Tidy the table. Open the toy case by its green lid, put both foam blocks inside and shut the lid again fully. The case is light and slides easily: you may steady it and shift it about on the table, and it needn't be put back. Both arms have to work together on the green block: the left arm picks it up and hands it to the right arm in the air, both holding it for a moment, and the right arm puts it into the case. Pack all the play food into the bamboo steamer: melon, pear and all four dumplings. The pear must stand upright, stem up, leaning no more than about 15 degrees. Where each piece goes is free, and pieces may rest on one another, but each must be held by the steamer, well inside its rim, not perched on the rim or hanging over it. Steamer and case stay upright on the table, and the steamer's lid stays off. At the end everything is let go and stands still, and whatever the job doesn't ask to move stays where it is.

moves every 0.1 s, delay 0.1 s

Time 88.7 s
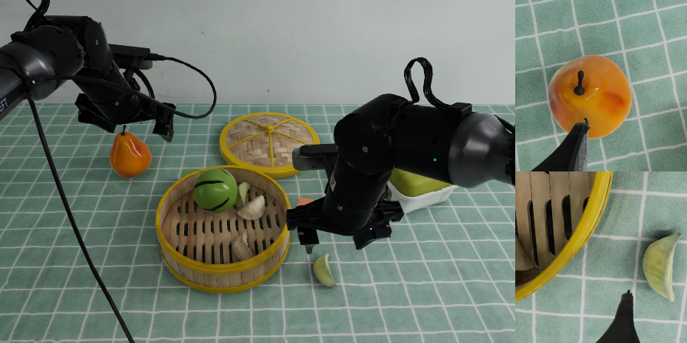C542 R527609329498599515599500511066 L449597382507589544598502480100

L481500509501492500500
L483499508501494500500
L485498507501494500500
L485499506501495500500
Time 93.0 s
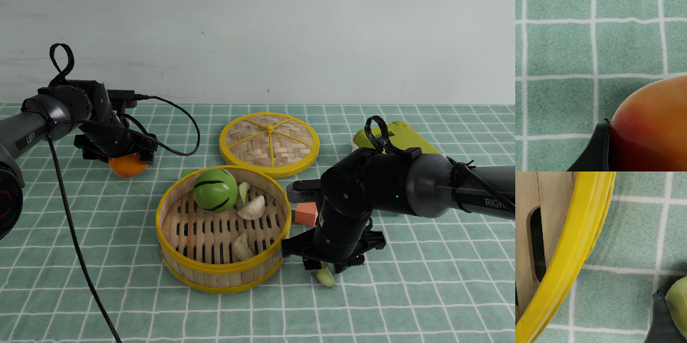C542 R527627331499599515599499511032 L437622392501589546600501496077

R500499500500500500490 L501500500500500500495
R499499500500500500490 L501500500500500500495
R499499500500500500490 L501500500500500500495
R500499500500500500495 L500500500500500500505
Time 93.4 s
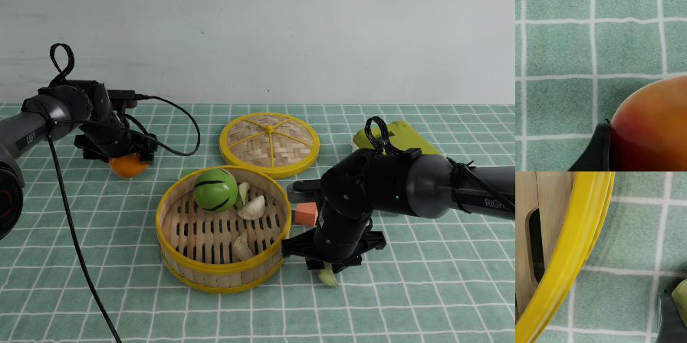C542 R527627332499599515599499511026 L437622392501589546600501496077

R500499500500500500495
R499491500500500500495 L500491499
R500483500500500500505 L500481498
R499469500 L500465496
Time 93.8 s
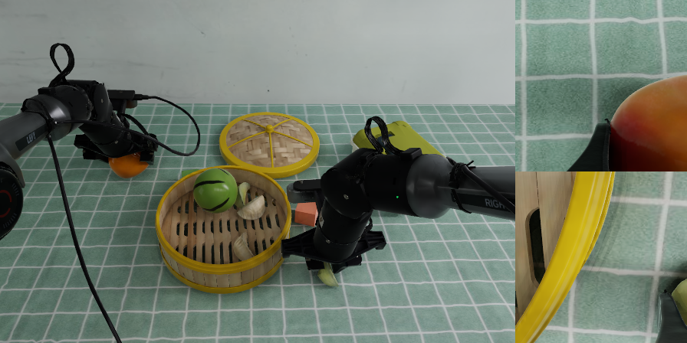C542 R527627332499599515599499511026 L437622392501589546600501496077

R498456501 L500450495
R498450501 L500442495
R498450500 L500441494
R498466499 L500460495
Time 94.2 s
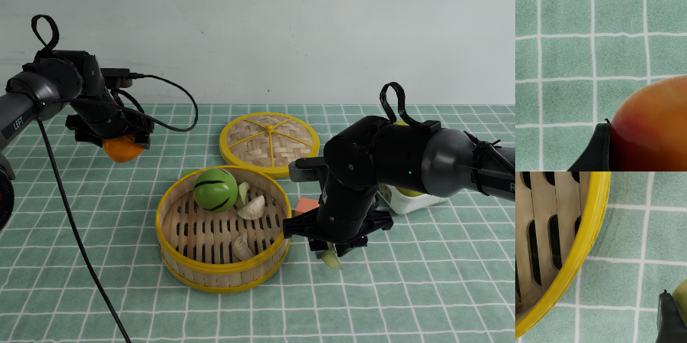C542 R527617332500599515600498510026 L437611391501589545600501496077

R498481498 L499478496
R498491498 L499491498
R497493499 L499494499
R497493499 L499494500
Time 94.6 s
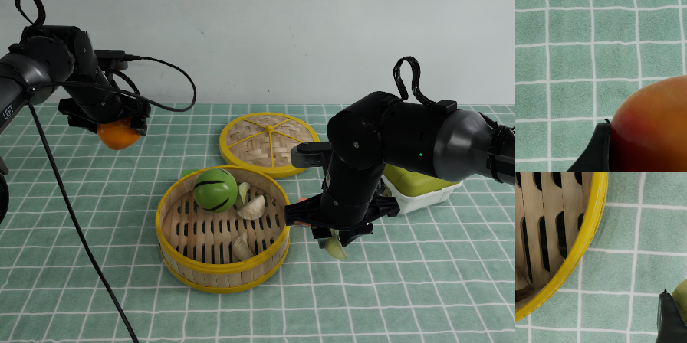C542 R527610332501599515600498509026 L438603390501589546600501496077

R497493500 L499494500
R498494500 L499495500
R499496500 L499496500
R499498500 L499496500
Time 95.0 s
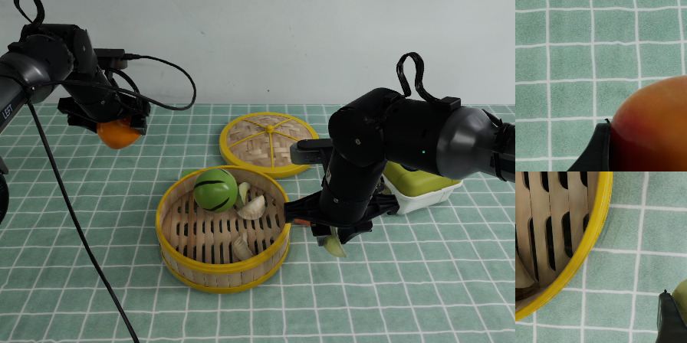C542 R527609332499599515600499510026 L438602390501589546600501496077

L499497500
L499498500
hold
hold
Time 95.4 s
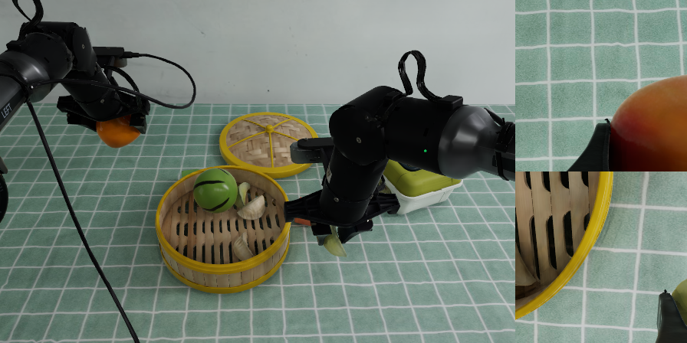C542 R527608332499599515600499510026 L438601390501589546600501496077

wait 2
R497499502501496500500
R494497503502491500500
R490495506504485500500
R485494508505480501500
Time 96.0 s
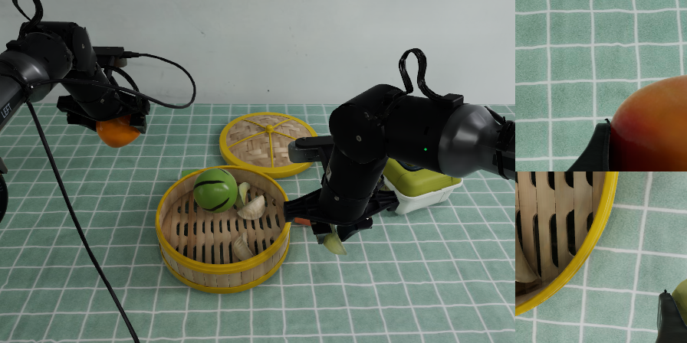C542 R526608333499599516599499515026 L438601390501589546600501496077

R482492509506477501500
R480492510506476502500
R480493510506475501500
R480494510506475501500
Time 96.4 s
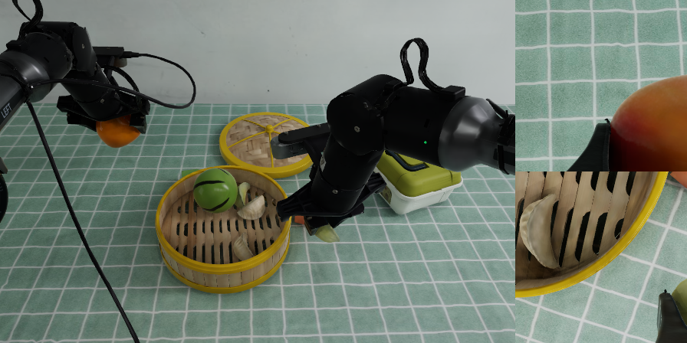C542 R522604335493598520592499539026 L438601390501589546600501496077

R480496510506475501500
R479497510505475501500
R479497511505476501500
R480497511505476501500
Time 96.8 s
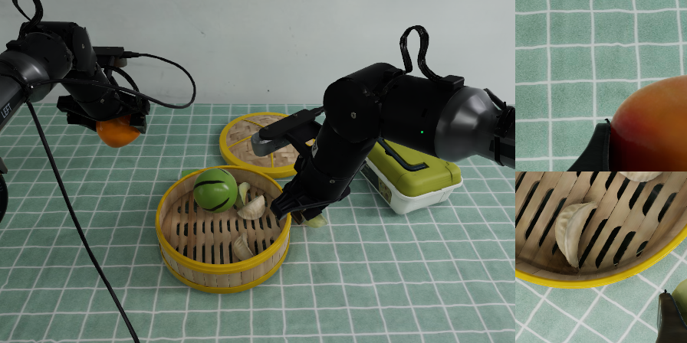C542 R516601338485596523578497563026 L438601390501589546600501496077

R481497511506476501500
R481496511506476501500
R482496511506476501500
R483496511505476501500
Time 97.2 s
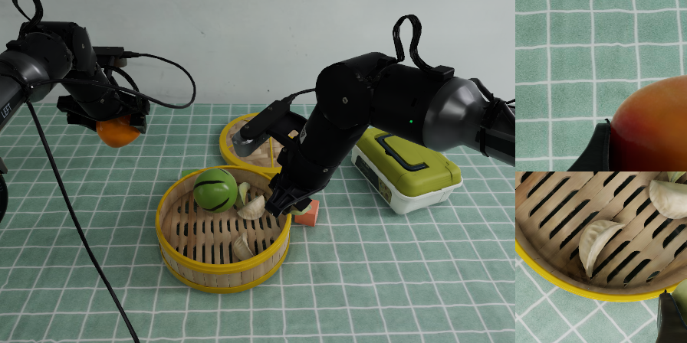C542 R509598341477594523557494582026 L438601390501589546600501496077

R484500511505477500500
R484503511505477500500
R487520509503483500500
R490535507501488500500
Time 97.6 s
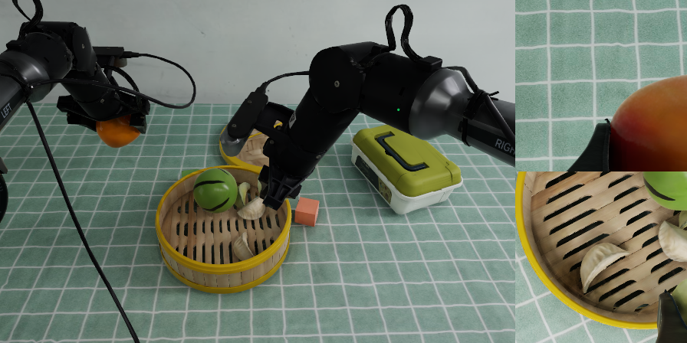C542 R504597344469592522533489594026 L438601390501589546600501496077

R494544506500495500500
R498548504
R500544503
R501539503
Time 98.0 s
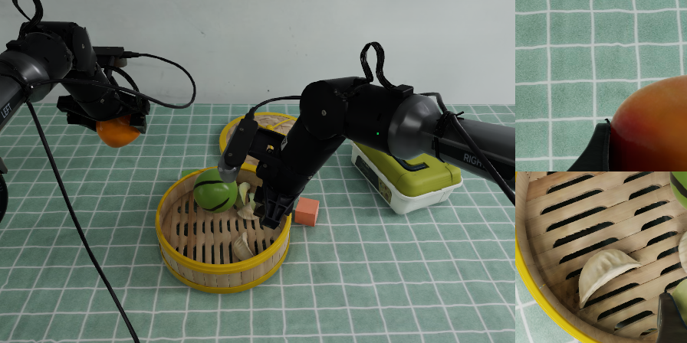C542 R502608345467592520526488596026 L438601390501589546600501496077

R501527502500501500514 L506500493500503500500
R501517502500501500513 L512499486500507500500
R502511502500501500507 L520499477500512500500
R502509501 L528500472500516499500
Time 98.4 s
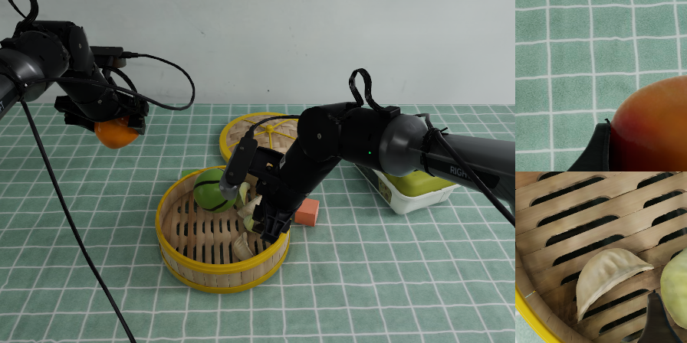C542 R501614345467592521526487596038 L438600387502589546600502493077

R502498500 L533501468500518499500
R502487500 L534501467500518499500
R502486500 L526501476500514499500
R502473501 L524501477500513499500
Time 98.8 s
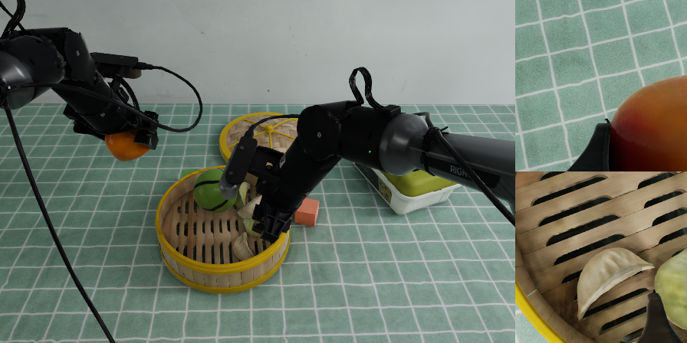C542 R501613345467592520525488596038 L447599376511589544597501475077

R503462501 L524501475500513499500
R504459501 L523502475500513499500
R516464505500504501500 L525502474500514499500
R528470509500507503500 L526502473500514499500
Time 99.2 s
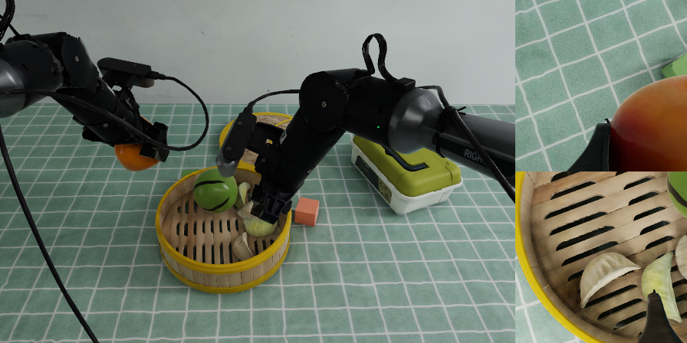C542 R501603345467592520525489596038 L454597368517589543592501461077

R533475511499508503500 L525502474500513499500
R536481513499509504500 L526501473500514499500
R538487512499509505500 L527501471500515499500
R540491513499510505500 L529501468499516499500
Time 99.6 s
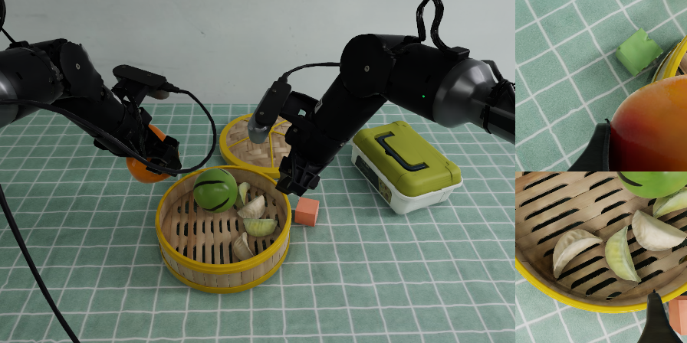C542 R512595350465591523535490593038 L461596360524589540585501448077

R528495509499507504500 L521503477499512499500
R528495511500507504500 L521503477499512499500
R532495512500508505500 L523503472498513499500
R537494514500509506500 L528502467498516499500
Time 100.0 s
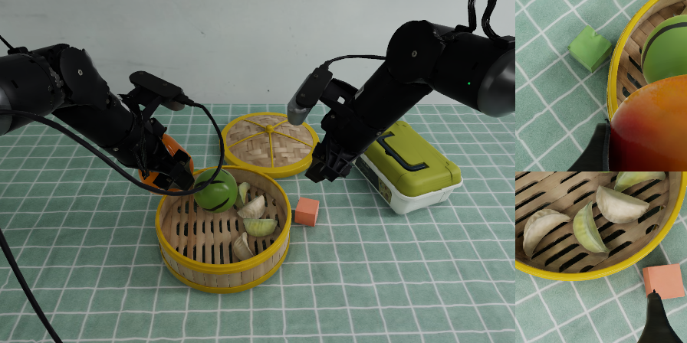C542 R523593353464590525544493590038 L468595352530588537577501436077

R528495512501507504500 L521503474498512499500
R528496512501507504495 L517513480498509499500
R532497512500508505495 L514523484498507500500
R538497514500510506490 L515528486498507500500
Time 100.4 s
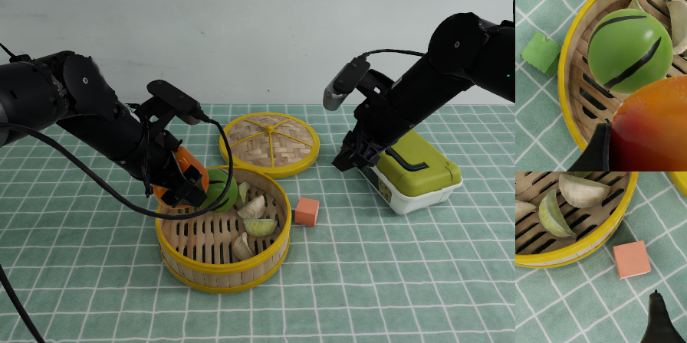C542 R533591358462588528552495586035 L474595345534588533568501427077

R529498511500508504493 L512521491499505499500
R528498511501508504490 L508521495
R531498512501508505491 L505524498
R537498515501509506494 L504529498
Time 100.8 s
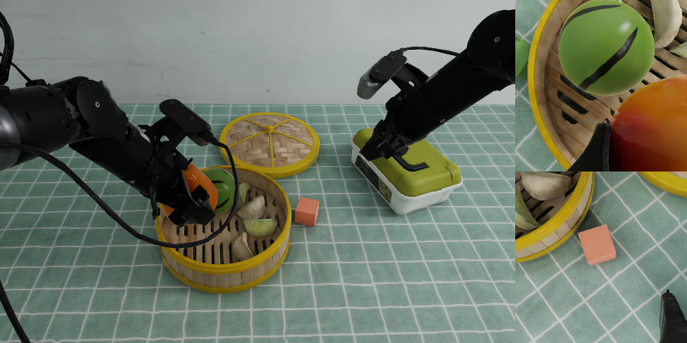C542 R544591362460586531560498580022 L477600343536588531564501423077

R529498511500507504500 L504525498
R529499511500507504492 L504523497
R531500513500508505495 L503523497
R537501516499509506500 L503524497
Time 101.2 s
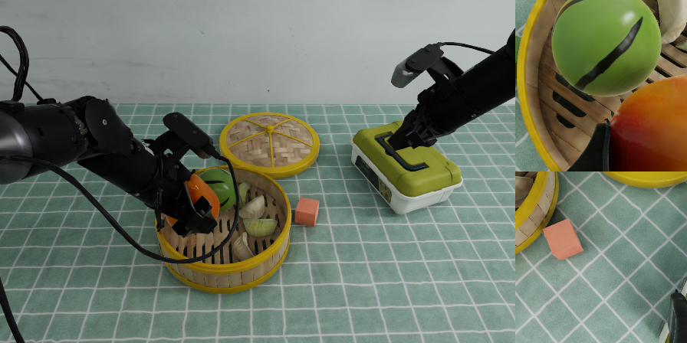C542 R555590366459584536567501574013 L477605343537587532564501423077

R528502512499507504500 L502521497
R528505512499507504495 L502520497
R530507513499507505495 L502521496
R535508515498508506500 L502524496
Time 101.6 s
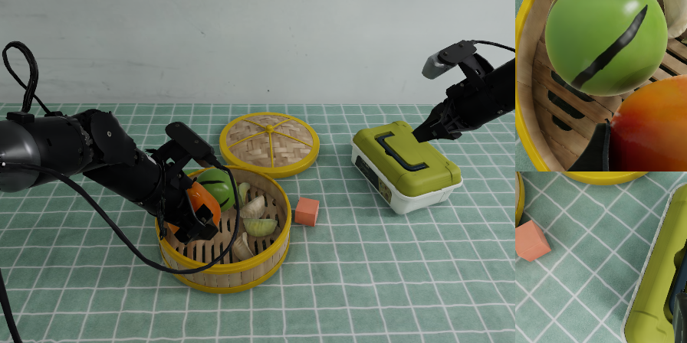C542 R566590370459582540574504568007 L477609343537587532564501423077

R527506511498507504500 L502521496
R527509510498507504495 L502515497
R529513512499507505495 L502511496
R534516514498509506500 L502510496
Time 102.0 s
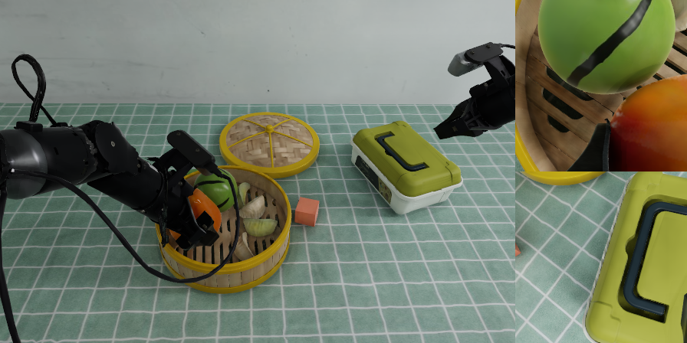C542 R576592374459580543579508561000 L477612343537587532564501423077

R526513511499506504500 L502510496
R526515511499506504500 L502510496497500500516
R528517512499507505505 L501509497497500500516
R532520514499508505500 L501506498498500500510
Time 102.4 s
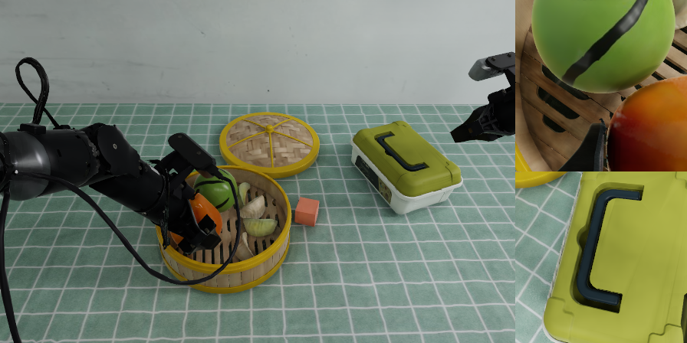C542 R585597378459579545583512554000 L478614342537588531564500423087

R536522515498509505500 L500503498
R536522515498509505500 L500501499
R523515510499506504500 L500489499
R510508504499503503500 L500476499
